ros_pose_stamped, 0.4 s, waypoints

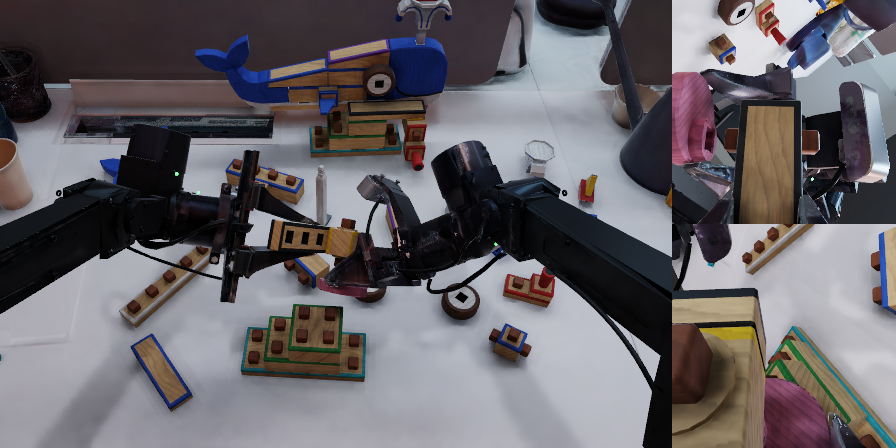R 404 -16 131, 0 82 -57, 50 -49 -71, 58. L 422 35 186, 7 -95 -31, 75 -15 65, 31. Camera 6 2 707, 64 0 -77, 1 -100 1
right_pose: {position: {x: 0.4036, y: -0.0159, z: 0.1306}, orientation: {x: -0.856, y: -0.226, z: -0.121, w: 0.450}}
right_gripper: {position: 0.0584}
left_pose: {position: {x: 0.4220, y: 0.0352, z: 0.1863}, orientation: {x: 0.728, y: 0.351, z: -0.217, w: 0.548}}
left_gripper: {position: 0.0311}

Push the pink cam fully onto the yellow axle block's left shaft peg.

right_pose: {position: {x: 0.4098, y: -0.0169, z: 0.1370}, orientation: {x: -0.856, y: -0.220, z: -0.131, w: 0.448}}
right_gripper: {position: 0.0470}
left_pose: {position: {x: 0.4222, y: 0.0349, z: 0.1869}, orientation: {x: 0.731, y: 0.345, z: -0.218, w: 0.547}}
left_gripper: {position: 0.0188}
